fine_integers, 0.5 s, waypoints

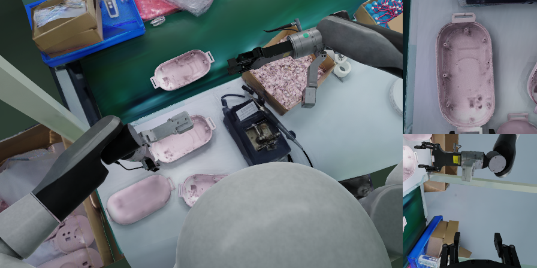R 417 -169 264, 12 99 -9, -8 10 99, 54. L 348 99 48, 1 -17 -99, -100 -7 0, 54. Camera 123 47 1084, 21 -9 -97, -41 -91 0
41659,-16925,26418,367,22246,20140,5430,34827,9941,4818,22096,-20596,1906,5360

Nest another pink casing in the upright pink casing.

41613,-16938,26400,421,22250,20155,5464,26546,7696,7931,17844,-24110,1575,5352
